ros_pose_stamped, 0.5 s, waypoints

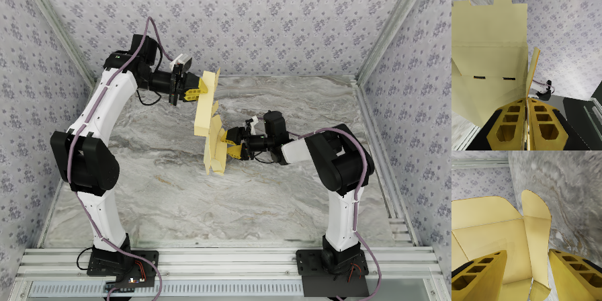R 365 0 76, 13 95 -29, -14 -27 -95, 55. L 394 61 309, -6 -97 -25, -1 -25 97, 1. Camera -112 -3 855, 50 1 -86, 0 -100 -1
right_pose: {position: {x: 0.3645, y: 0.0001, z: 0.0758}, orientation: {x: -0.796, y: 0.096, z: -0.008, w: 0.598}}
right_gripper: {position: 0.0552}
left_pose: {position: {x: 0.3941, y: 0.0610, z: 0.3090}, orientation: {x: 0.789, y: -0.022, z: -0.024, w: 0.613}}
left_gripper: {position: 0.0013}

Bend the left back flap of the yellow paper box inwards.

right_pose: {position: {x: 0.2925, y: 0.0117, z: 0.1062}, orientation: {x: -0.784, y: 0.075, z: -0.042, w: 0.614}}
right_gripper: {position: 0.0561}
left_pose: {position: {x: 0.3943, y: 0.0610, z: 0.3093}, orientation: {x: 0.789, y: -0.022, z: -0.024, w: 0.613}}
left_gripper: {position: 0.0000}
